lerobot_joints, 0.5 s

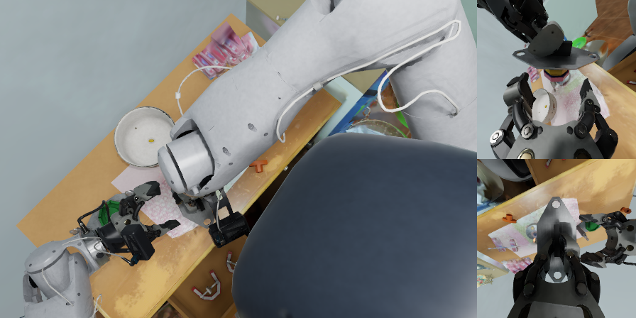R joints 53 -87 -46 -109 -40 -39 2, 314 13 312, 1 17 -99, 42 89 15, 11. L joints 29 -48 -16 -74 111 -35 71, 358 63 284, -32 -92 -23, -72 40 -58, 89. Camera 198 25 1087, 12 -16 -98, -80 -59 0
{"right_j1.pos": 53.4, "right_j2.pos": -87.3, "right_j3.pos": -45.5, "right_j4.pos": -109.2, "right_j5.pos": -39.6, "right_j6.pos": -39.0, "right_j7.pos": 2.5, "right_grip.pos": 9, "left_j1.pos": 29.4, "left_j2.pos": -47.9, "left_j3.pos": -16.3, "left_j4.pos": -74.3, "left_j5.pos": 111.3, "left_j6.pos": -35.3, "left_j7.pos": 71.3, "left_grip.pos": 74}

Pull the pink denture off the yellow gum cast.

{"right_j1.pos": 54.8, "right_j2.pos": -88.8, "right_j3.pos": -46.9, "right_j4.pos": -109.2, "right_j5.pos": -39.2, "right_j6.pos": -37.7, "right_j7.pos": 0.5, "right_grip.pos": 0, "left_j1.pos": 28.4, "left_j2.pos": -50.9, "left_j3.pos": -15.2, "left_j4.pos": -70.2, "left_j5.pos": 113.6, "left_j6.pos": -32.9, "left_j7.pos": 73.2, "left_grip.pos": 74}
